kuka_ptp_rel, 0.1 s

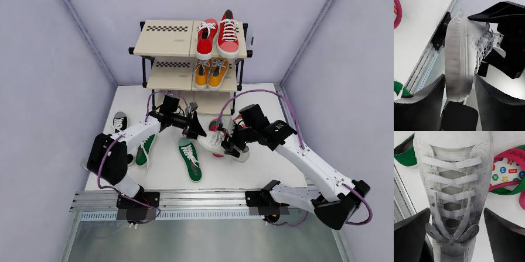R joints 34 66 65 -54 -22 -28, 196 -114 196, 23 61 -76, 94 -35 0, 76. L joints -28 96 66 -17 65 -46, 239 -4 201, -16 -94 -31, -7 -30 95, 40. Camera -113 16 849, 50 1 -86, -1 -100 -1

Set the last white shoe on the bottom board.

R: PTP_REL {A1 -0.01, A2 -0.03, A3 -0.24, A4 0.35, A5 -0.15, A6 0.31}
R: GRIP(36.1)
L: PTP_REL {A1 -0.03, A2 -0.09, A3 -0.13, A4 0.14, A5 -0.07, A6 -0.03}
L: GRIP(0.0)
